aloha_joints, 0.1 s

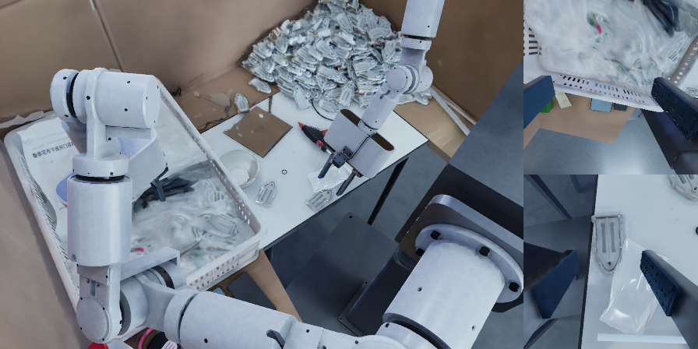R joints -6 89 121 103 12 -23 -96, 295 -44 57, 8 44 -89, 98 -18 1, 58. L joints -157 -73 129 -93 -63 131 -55, 463 387 318, 2 -1 -100, -1 -100 1, 94. Camera 83 498 985, 34 -41 -85, -77 -64 0
[-2.747, -1.268, 2.254, -1.630, -1.099, 2.281, -0.952, 1.00, -0.107, 1.561, 2.118, 1.790, 0.205, -0.400, -1.676, 0.61]

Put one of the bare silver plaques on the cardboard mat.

[-2.747, -1.268, 2.254, -1.630, -1.099, 2.281, -0.952, 1.00, -0.111, 1.575, 2.116, 1.770, 0.211, -0.387, -1.678, 0.61]
